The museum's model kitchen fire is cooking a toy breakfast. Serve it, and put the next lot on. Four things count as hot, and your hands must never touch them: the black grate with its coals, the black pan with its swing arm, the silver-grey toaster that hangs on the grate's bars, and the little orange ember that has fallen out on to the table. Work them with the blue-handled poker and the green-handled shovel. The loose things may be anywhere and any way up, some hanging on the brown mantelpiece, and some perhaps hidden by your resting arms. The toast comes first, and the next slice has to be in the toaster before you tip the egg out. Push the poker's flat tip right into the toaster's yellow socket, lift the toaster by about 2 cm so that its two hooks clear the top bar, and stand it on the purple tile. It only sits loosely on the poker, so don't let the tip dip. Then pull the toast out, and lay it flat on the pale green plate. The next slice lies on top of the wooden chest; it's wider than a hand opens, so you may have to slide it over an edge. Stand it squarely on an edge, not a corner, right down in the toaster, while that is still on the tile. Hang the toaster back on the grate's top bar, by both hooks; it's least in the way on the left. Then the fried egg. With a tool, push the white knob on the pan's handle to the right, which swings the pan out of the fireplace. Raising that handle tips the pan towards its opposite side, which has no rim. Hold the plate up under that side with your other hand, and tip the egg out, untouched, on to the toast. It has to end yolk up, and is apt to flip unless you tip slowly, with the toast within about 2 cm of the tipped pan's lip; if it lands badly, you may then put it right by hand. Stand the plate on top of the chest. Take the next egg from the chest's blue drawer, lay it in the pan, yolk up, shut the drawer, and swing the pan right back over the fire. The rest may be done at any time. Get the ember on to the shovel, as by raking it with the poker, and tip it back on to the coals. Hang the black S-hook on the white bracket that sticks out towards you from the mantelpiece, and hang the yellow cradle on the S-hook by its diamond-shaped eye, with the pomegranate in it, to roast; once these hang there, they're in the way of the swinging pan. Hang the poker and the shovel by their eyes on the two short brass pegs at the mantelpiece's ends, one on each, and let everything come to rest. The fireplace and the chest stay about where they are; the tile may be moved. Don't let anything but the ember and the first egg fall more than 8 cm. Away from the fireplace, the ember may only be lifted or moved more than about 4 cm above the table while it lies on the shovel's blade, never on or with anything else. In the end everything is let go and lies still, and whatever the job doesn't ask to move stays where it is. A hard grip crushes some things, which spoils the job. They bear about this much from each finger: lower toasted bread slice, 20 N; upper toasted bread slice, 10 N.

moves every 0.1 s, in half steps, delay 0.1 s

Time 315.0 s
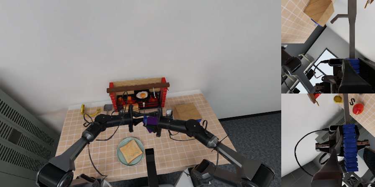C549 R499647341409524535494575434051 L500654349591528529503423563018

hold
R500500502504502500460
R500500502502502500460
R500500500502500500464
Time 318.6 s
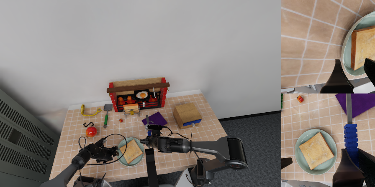C549 R505693332480586547598518508018 L451716317539591516582458538044

R464492579546490477490 L492510497502504506500
R475488586527496490490 L492508499
R488486583514500497490 L492508497
R490488577508500501490 L492508497
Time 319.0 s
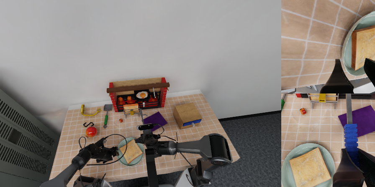C549 R500695343487576563598502518018 L451716317539591516583458536044

R490490551 L492508497
R492490529 L494508498
R495490514 L494508498
R495490510 L494508498
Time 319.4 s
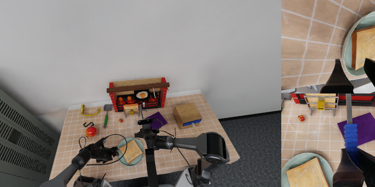C549 R499695350487575564598501518018 L451716317539591516583458536044

R497490512 L494508498
R497490512 L492508499
R497490510 L494508500
R497490510 L496506498
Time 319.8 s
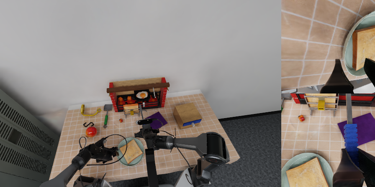C549 R499695350487575564598501518018 L451717317538591516584459535044

R497490510 L496506498
R497490510 L496506498
R497490510 L496506498
R497492510 L496506498
R500494506 L496506498
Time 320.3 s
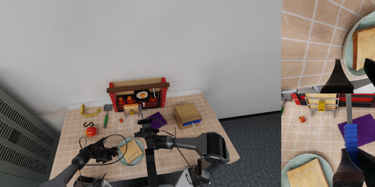C549 R498694350487575565598501519018 L451717317538591516584459535044

L496504498
L496504500
L498504500
L498504500
L498504500
L498504498
L498504498
R509500509500500502490 L498504498500500500479
R519500516500500504490 L498504498500500500479
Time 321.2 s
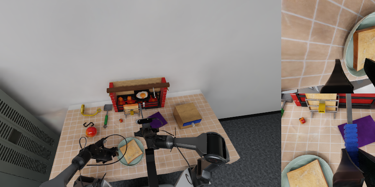C549 R499693351487574566598501518018 L450717317537591516584459535039

R528500506 L498504498500500500489
R531500494
R544500477
R555502466500496500490
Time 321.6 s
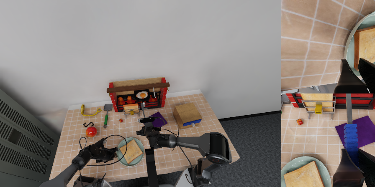C549 R502693352485574565598503519018 L450717316537591516584459535024

R567502461
R577504462498498498490
R581504466
R585504470498502500490
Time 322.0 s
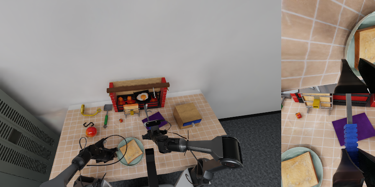C549 R510693346481574565597503525018 L450718316537591516585459535024

R586506475498502500490
R590508477
R594510483496506498490
R595510487496506498490
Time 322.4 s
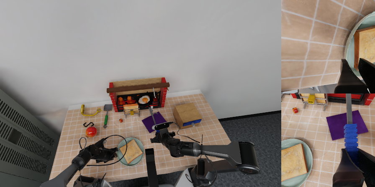C549 R520692342478573565596503529018 L450718317538591516584459535024

R595510493496506498490
R591510493496504498490
R589510497496502498490
R584510500496500498490
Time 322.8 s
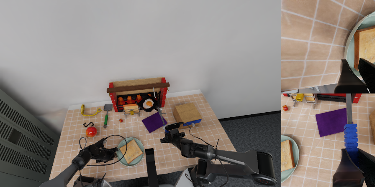C549 R534692342479573565596503529018 L450718317538591516584459535024

R576510504496498500490
R564508503
R552508504498494502490
R544508505
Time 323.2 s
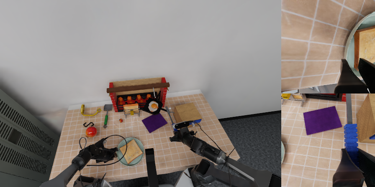C549 R547693343480574564596501528018 L450718317538591516584459535024

R538506507
R533504509
R533502511500496504490
R531502512
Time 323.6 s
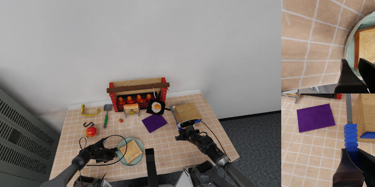C549 R555694345480575562595501530018 L450718317538591516584459535024

R533500517502496504490
R535500521502498506490
R536498527502498506490
R534496531502498506490
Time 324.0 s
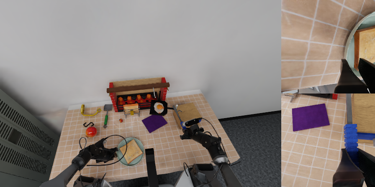C549 R562694347478575562594500533018 L450718317538591516584459535024

R528494528504498506490
R522494528504500506490
R518494525504502506490
R512492521504504506490
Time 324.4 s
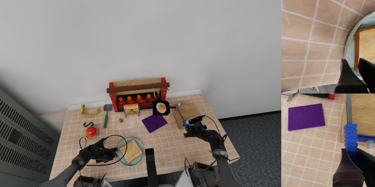C549 R566694350476575561593500536018 L450718317538591516584459535024

R511492519504504506490
R511492519504504506490
R510492521504504506490
R510492521504504506490
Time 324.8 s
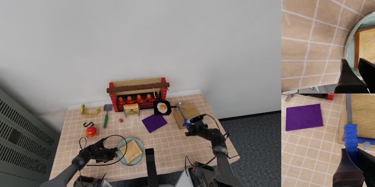C549 R569694352476575561593500537018 L450718317538591516584459535024

R510492521503504508490
R510492521503506508490
R507492517504506506490
R503492514504506506490
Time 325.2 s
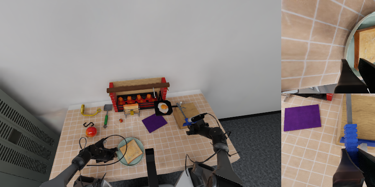C549 R570694353475575561593500538018 L450718317538591516584459535024

R501492512504506506490
R501492512504506506490
R499492510504506506490
R499492510504506506490
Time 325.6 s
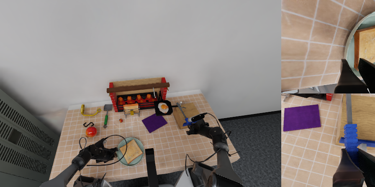C549 R570694354475575561592500538018 L450718317538591516584459535024

R499492512504506506490
R499492512501506508490
R499492510501506508490
R499492510504506506490
R499494510504506506490
R499494510502506506490
R499496510502506506490
R499494510504508506490
R499494510504506506490
R499494510502506506490
R499496510502506506490
R499494510504506506490
R504494502504506506490
R506494494502506506490
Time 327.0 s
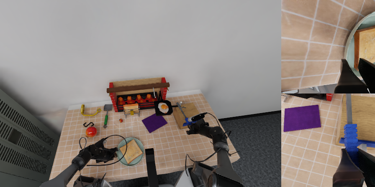C549 R571694354475575561592500538018 L450718317538591516584459535024

R510496471501506508490
R510496449501506508490
R498500442500512506490
R486502445496516506490
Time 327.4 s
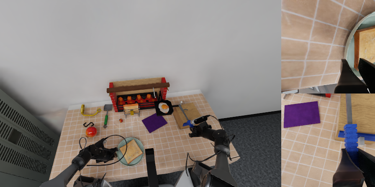C549 R573694348476576561593501536018 L450718317538591516584459535024

R475508462492518503490
R468510475490518505490
R465512485490518505490
R474508494492522503490
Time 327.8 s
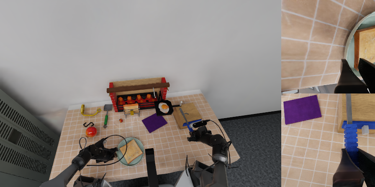C549 R570695342481579558596502529018 L450718317538591516584459535024

R476506496494522502490
R478506496494522502490
R476504500494520502490
R476504502494520502490
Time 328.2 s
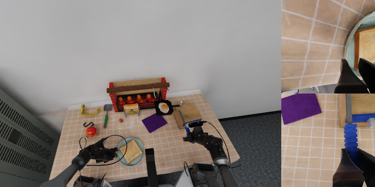C549 R566697340487584553598503519018 L450718317538591516584459535024

R478498522498518502490
R481492539500514502490
R484492547502508502490
R485492537504504504490
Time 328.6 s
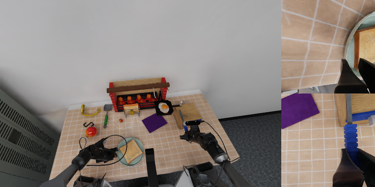C549 R564697342493585551599502510018 L450718317538591516584459535024

R488494531
R488494527
R488494529
R488492527
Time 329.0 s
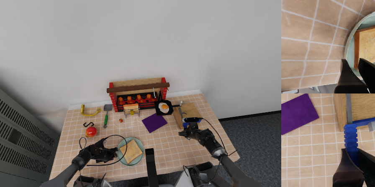C549 R563697346494585552600502508018 L450718317538591516584459535024

R490494527
R490494525
R490494523
R491494517
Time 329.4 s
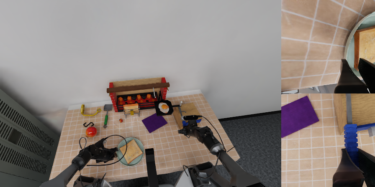C549 R563696350494585552600501509018 L450718317538591516584459535024

R491496511
R489496509
R489496507
R489496507
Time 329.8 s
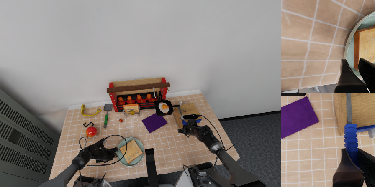C549 R563696350494586551600501509018 L450718317538591516584459535024

R489496507
R489498507
R489498507
R489498507
R489498507
R489496507
R492496505
R494498504
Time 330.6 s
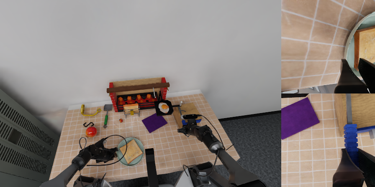C549 R563697351494585552600502509018 L450718317538591516584459535024

R496498504
R496498504
R496498504
R496498502
R496498502
R496498502
R496498502
R496498502
R498498502
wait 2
R498498502 L506512502
L510526505
L510522507
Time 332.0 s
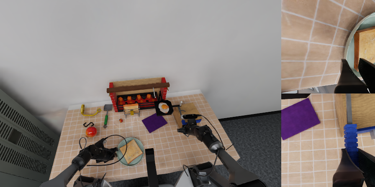C549 R562697351493585552600503509018 L450718317537591517584459535024

L510524505502500500500
L512522503
L512522503
L510516503
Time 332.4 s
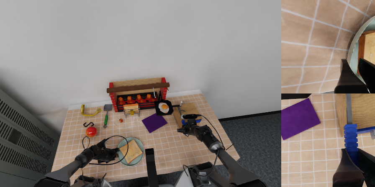C549 R562696351493585552600503509018 L452723317537591517584459537024

L508514503502502502500
L508514501
L508516501
L508518501
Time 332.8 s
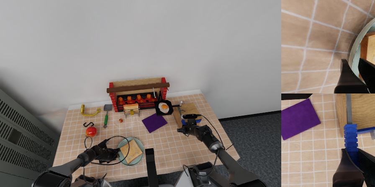C549 R562696351493585552600503509018 L453725318536592517584460536024

L508516501
L506510500
L504504500
L504502498
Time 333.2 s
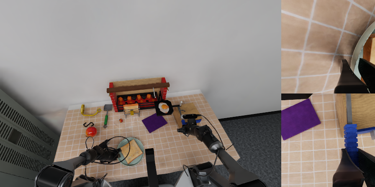C549 R562696351493585552600503509018 L453727319536592518584460537024

L502500496
L502500496
hold
hold
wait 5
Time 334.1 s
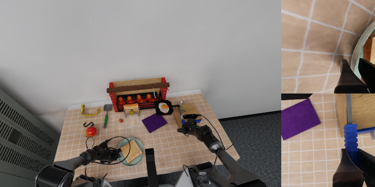C549 R562696351493585552600503509018 L454727318536592517584460536024

hold
hold
L500500500502500500476
L500500500502500500476
L500500502502500500490
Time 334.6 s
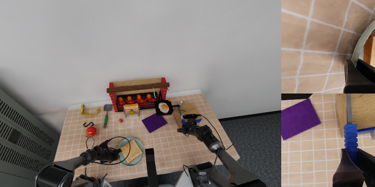C549 R562696351493585552600503509018 L454727318536592517584460536007

hold
hold
hold
hold
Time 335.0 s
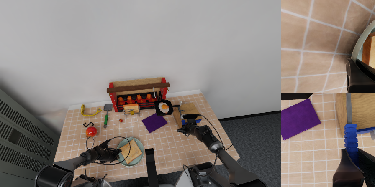C549 R562696351493585552600503509018 L454727318536592517584460535003

hold
L498478502
L498458502
L500438502
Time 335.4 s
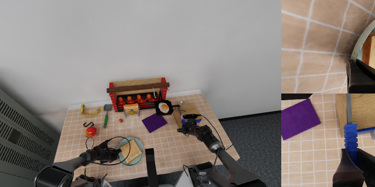C549 R562696351493585552600503509018 L453726318536591519584460535003

L504426502
L524420524498494500497
L542416547498488500497
L555436562498484500497
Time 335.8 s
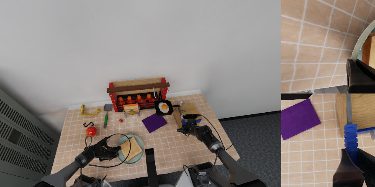C549 R562696351493585552600503509018 L456716320536591518584460535003

L559458571500482500497
L559480567498484500497
L559486571498484500497
L560484577502484498497
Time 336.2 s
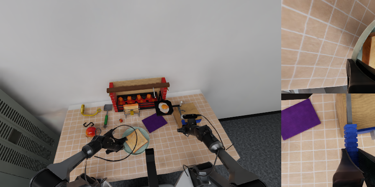C549 R562696351493585552600503509018 L465710329534592519582461543003

L562484579502484498497
L562484581504484498497
L562484581504484498497
L562484579504484498497
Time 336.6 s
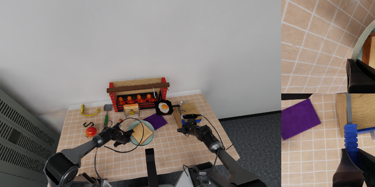C549 R562696351493585552600503509018 L475709340533592521578461549003

L562482579504484498497
L562482577502484498497
L558482575502484498497
L555484568500486500497
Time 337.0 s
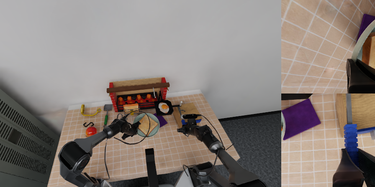C549 R562696351493585552600503509018 L485708352532591525573459555003

L548486560500488500497
L540488551500490500497
L533488543500490500497
L523488534500492500497
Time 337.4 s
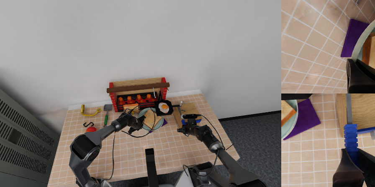C549 R562696351493585552600503509018 L493707361531591526570459559003

L520488530502494502497
L516488525502494502497
L514488523
L512488521
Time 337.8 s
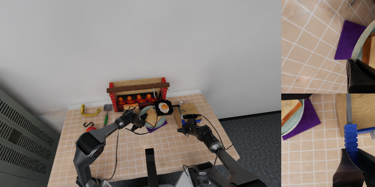C549 R562696351493585552600503509018 L497707365530592527568460561003

L510488521502496500497
L510488521
L510488521502496500497
L507488517
